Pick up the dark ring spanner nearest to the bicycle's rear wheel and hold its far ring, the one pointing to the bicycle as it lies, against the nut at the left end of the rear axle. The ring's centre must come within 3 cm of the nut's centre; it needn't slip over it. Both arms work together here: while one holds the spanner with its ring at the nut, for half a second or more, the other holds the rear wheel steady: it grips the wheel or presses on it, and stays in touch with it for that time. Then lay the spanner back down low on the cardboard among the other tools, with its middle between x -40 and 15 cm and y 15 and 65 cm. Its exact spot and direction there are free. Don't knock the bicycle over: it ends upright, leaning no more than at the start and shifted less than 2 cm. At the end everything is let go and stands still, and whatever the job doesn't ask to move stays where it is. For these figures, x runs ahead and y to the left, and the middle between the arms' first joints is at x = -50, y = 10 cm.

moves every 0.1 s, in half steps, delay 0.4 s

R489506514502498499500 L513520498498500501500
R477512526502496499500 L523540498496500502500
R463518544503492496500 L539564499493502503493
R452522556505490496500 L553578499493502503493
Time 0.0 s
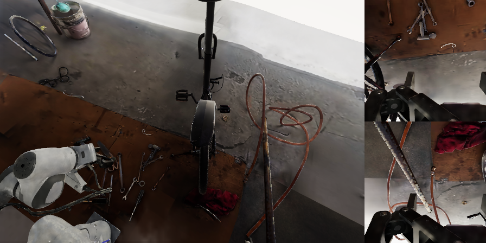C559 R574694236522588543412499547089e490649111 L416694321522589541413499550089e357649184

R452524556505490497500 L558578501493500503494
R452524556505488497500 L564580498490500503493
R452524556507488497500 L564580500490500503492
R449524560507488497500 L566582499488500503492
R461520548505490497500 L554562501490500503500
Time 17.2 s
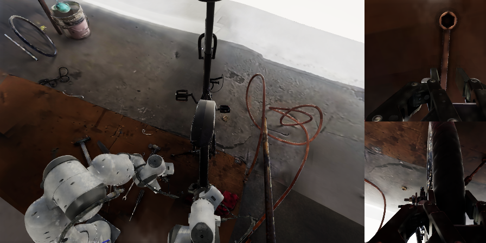C559 R529729298512578561401509508044e510623165 L468800318499600500423500564031e419641277

R506500499 L503510501
R506500499 L503510501
R506500499 L503510501
R506500499 L503510501
R506500499 L503510501
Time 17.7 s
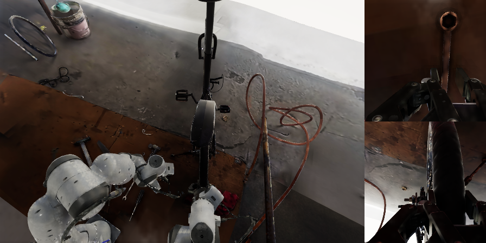C559 R529729298512578561401509508044e510623165 L468802318499600499423500564031e420643278

R506500499 L504510503
R506500499 L504510503
R506500499 L504510503
R506500499 L503510501
R506500499 L500500500
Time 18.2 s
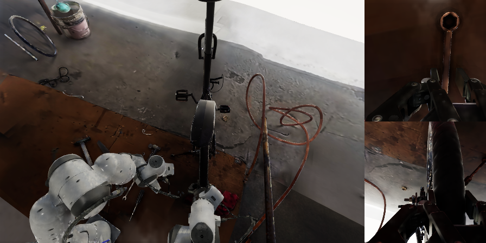C559 R529729298512578561401509508044e510623165 L468803318499600499423500564031e421644279

R506500499
R506500499
R506500499
R506500499 L500500500500500500470
R506500499 L500500500500500500470
R506500499 L499500498500500500473
R506500499 L497502499500500500482
R506500499 L499502498500500500491
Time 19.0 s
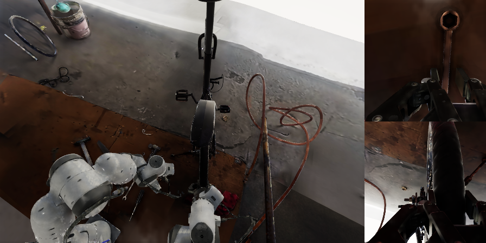C559 R529729298512578561401509508044e510623165 L468804319499600499424500564030e421644279

R506500499 L499502498500500500492
R506500499 L499502498500500500492
R506500499
R506500499
R506500499
R506500499
R506500499
R506500499
R506500499
R506500499
R506500499
R506500499
R506500499
R506500499
R506500499 L499484498
R506500499 L499468498
R506500499 L499432498500504500492
R506500499 L499400498500506500492
R506500499 L501364497498514501492
R506500499 L501340497496520502492
R506500499 L502328499496524502492
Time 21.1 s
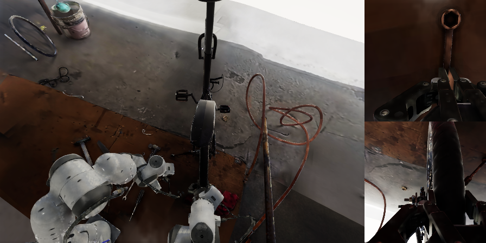C559 R529729298512578561401509508044e510623165 L468803319499600499423500564009e421643278

R506500499 L504328500496528500492
R506500499 L512332501496530500492
R506500499 L517338503496532500492
R506500499 L522342505495530498492
R506500499 L526346508495530498492
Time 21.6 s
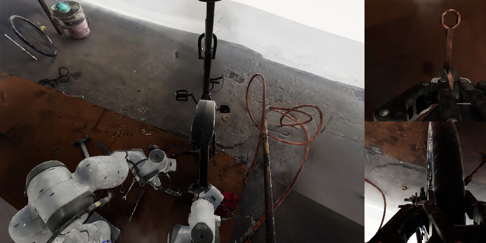C559 R529729298512578561401509508044e510623165 L472783322499600501429498571009e413634269

R506500499 L537354513495526498492
R506500499 L546360518493524499492
R506500499 L563398525493516499492
R506500499 L571436528491512500492
R506500499 L564468523491508500492
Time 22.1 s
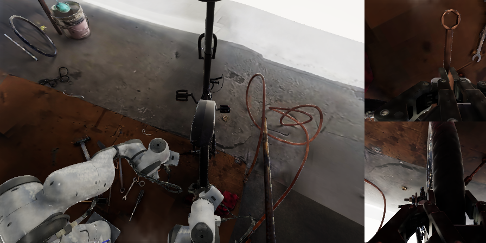C559 R529729298512578561401509508044e510623165 L476756326499600503443497582009e404627256

R506500499 L558500519489506501492
R506500499 L548516517491506500492
R506500499 L542520513492504502492
R506500499 L531512510494504501492
R506500499 L525510506495504503492
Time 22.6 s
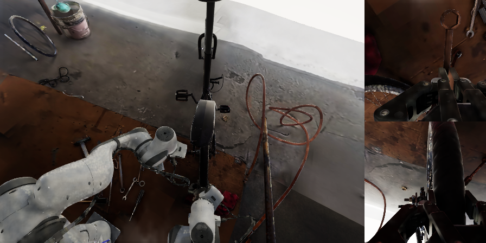C559 R529729298512578561401509508044e510623165 L486740331500600503448497585009e404627256

R506500499 L517508503
R506500499 L513508500
R506500499 L511506499
R506500499 L511506499
R506500499 L511506499
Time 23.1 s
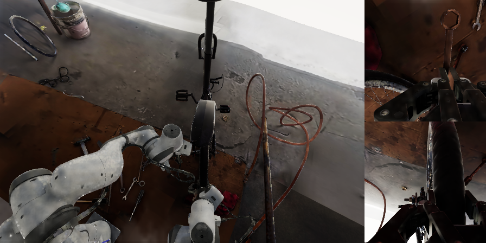C559 R529729298512578561401509508044e510623165 L492745334500600501449499586009e409630262

R506500499 L509502500
R506500499 L509500500
R506500499 L510498502
R506500499 L510498502
R506500499 L509498500
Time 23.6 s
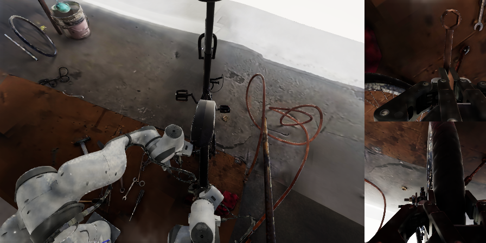C559 R529729298512578561401509508044e510623165 L492749334499600500450500586009e411631264

R506500499 L509498500
R506500499 L509498500
R506500499 L509498500
R506500499 L509498500
R506500499 L509498500
R506500499 L509498500
R506500499 L509498500
R506500499 L509498500
R506500499 L509498500
R506500499 L509498500
R506500499 L494494492
R506500499 L479490484
R506500499500502500540 L454488469
R506500499500502500540 L429486454
R506500499500502500540 L426484451
R504500498500500500538 L424508452
R497500499500498500529 L429532454
R496500500500498500521 L437548457
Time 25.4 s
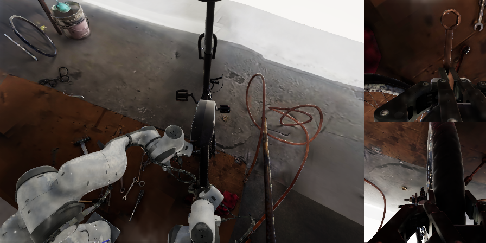C559 R529729298512578561401509509047e510623165 L491749334499600500450499586009e410631264

R496500500500498500512 L446566461
L454574469
L462576476
R496492491 L467584482
R494486483 L470588488
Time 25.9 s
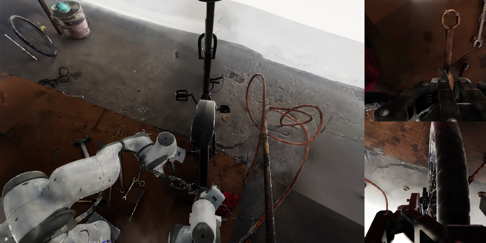C559 R530729298513578561401509510087e510623165 L482755328497600500449498586009e407629260

R493482477 L472586493
R492472460 L475590499
R491468444 L479592501
R491466435 L481588502
R492458422 L485590501
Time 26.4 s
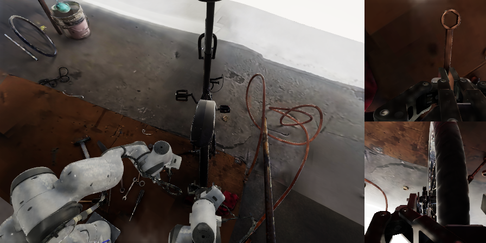C559 R530728298512578561401508510089e511623164 L478770324499600499449500586009e409631265

R494452414 L487590500
R495458420 L490570503
R507460421 L493558503
R514468427 L495542507
R519474433 L494532510
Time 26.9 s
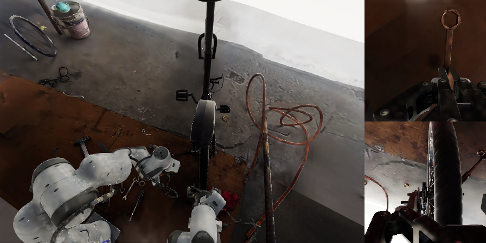C559 R529722293512577562401508510089e510624154 L476788323500600499450501587009e415638274

R514480442496496500500 L494524510
R510486451496496502500 L494518510
R506492457495496503500 L491514509
R507496463495496503500 L491510509
R504498467495494503500 L491506509
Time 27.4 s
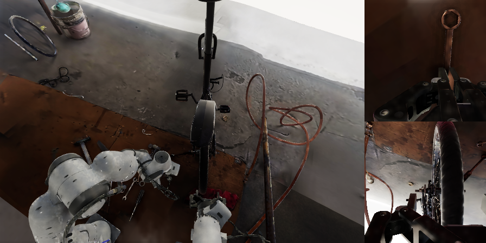C559 R532714284514577562401509511089e509628138 L476799322500600498450502587009e420644280

R501502471495494503500 L491502509
R500502471495494503500 L490502507
R500502471495494503500 L490502507
R497502475495494503500 L490500507
R493504477495494503500 L490498507
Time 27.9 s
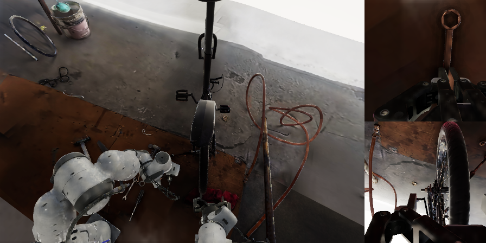C559 R536711280515577562401510512089e509630132 L476802323500600498450502587009e422646281

R492504479496494502500 L490496507
R491506480496494502500 L488494508
R491508480495494503500 L490494507
R491508482495494503500 L493494503
R490508483495494504500 L494494501
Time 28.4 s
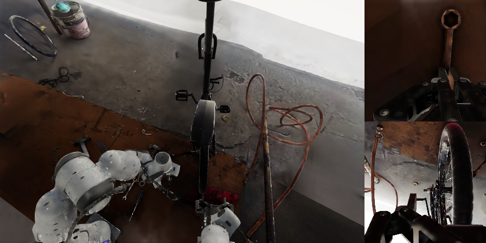C559 R537710278515577562401510512089e509631130 L476804323500600498450501587009e423647282

R490508483495494504500 L496494500
R488508484495494504500 L496494500
R488508484495494503500 L496494500
R488508484495494503500 L494494501
R488508484495494503500 L494494501
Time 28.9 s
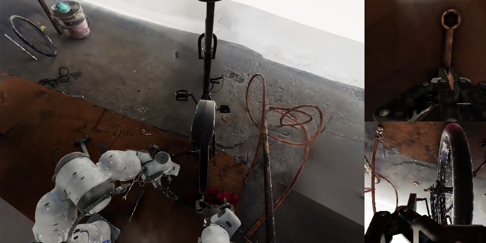C559 R538710278515577562401510511089e509631129 L476804324499600499450501587009e423647282

R488508484496494502500 L496492500
R488508484496494502500 L496492500
R488508484496494502500 L496492500
R488506484496494502500 L496492500
R488506484496494502500 L496492500
R490506485496496502500 L496492500
R491506486 L497492499
R492506488 L496494497
R492506488 L496496497
R493504490 L496498495
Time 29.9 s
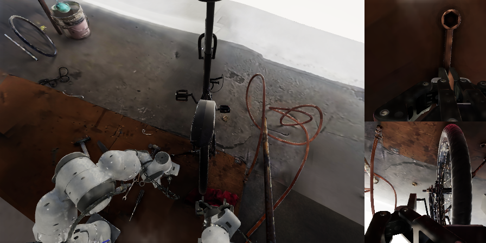C559 R537710277514577562401510510089e509631129 L475804324499600499450500587009e423647282

R493504490 L493498495
R493504490 L493498495
R493504490 L493498495
R493504490 L493500495
R493502490 L493500495
R495502494 L496500495
R497502495 L496498495
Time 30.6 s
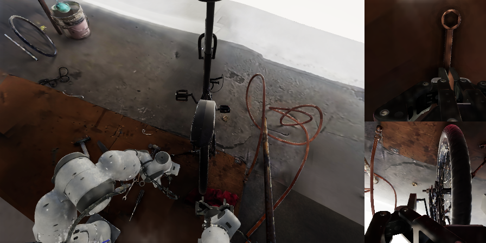C559 R537710277514577562401510510089e509632128 L476803324500600500450500587009e423647281

L496498495
L496498495
L496498495500500500522
L496498495500500500522
L496480497500500500521
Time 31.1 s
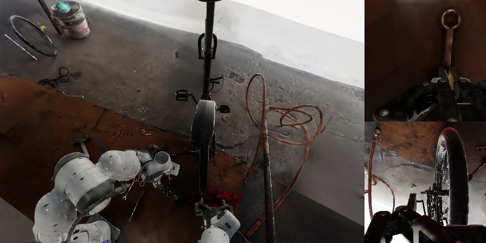C559 R536711276513578561401509509089e509632127 L476803324499600500450500587009e423647281

L496464497500500500512
L493426495500500500540
L486396489498500501540
L475372481496500502540
L466360474494500501540
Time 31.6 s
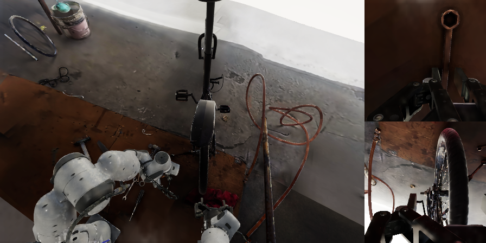C559 R536711276513578561401509509089e509632127 L476802324500600500450500587030e422645280

L459372471494500501540
L459392469494502501534
L467424472494502501526
L475452474493502499517
L483476479493502499508
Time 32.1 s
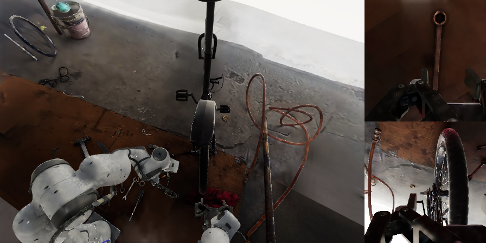C559 R536711276513578561401509509089e509632127 L475783325500600502449498586060e414636271

L490494483493504499500
L496502487491504500500
L498504487491504500500
L500502491491502500500
L502502490493502499500
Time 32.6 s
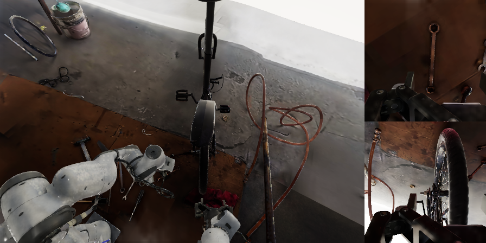C559 R536711276513578561401509509089e509632127 L470770323500600503449497586089e406629260

L502502490493502499500
L502502490493502499500
L502502490493502499500
L502502490493502499500
L501502493493502499500
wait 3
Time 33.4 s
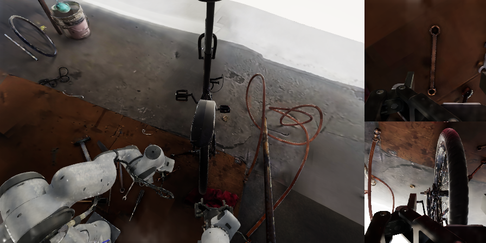C559 R536711276513578561401509509089e509632127 L469770322499600502449498586089e405628260

hold
L504500503
L504500503
L504500505
L504500503
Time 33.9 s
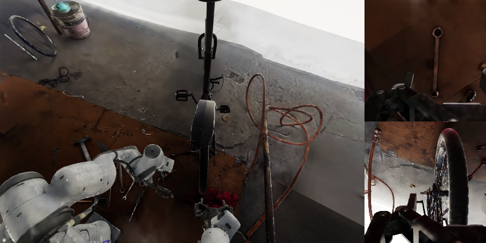C559 R536711276513578561401509509089e509632127 L469770321500600500450500586089e405628260

hold
hold
hold
hold
hold
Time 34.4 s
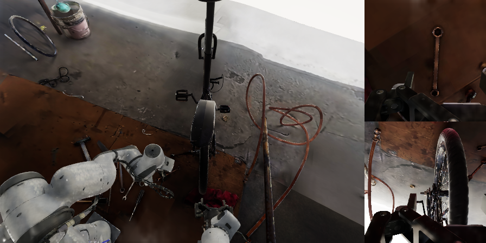C559 R536711276513578561401509509089e509632127 L469770321500600499450500586089e405628260

hold
hold
hold
hold
hold
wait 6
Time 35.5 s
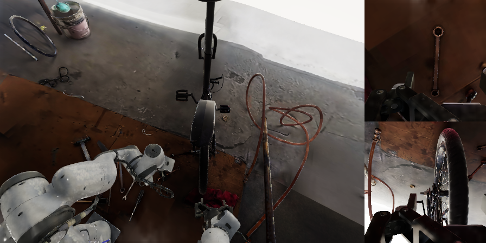C559 R536711276513578561401509509089e509632127 L470770321500600499450501586089e405629260

done
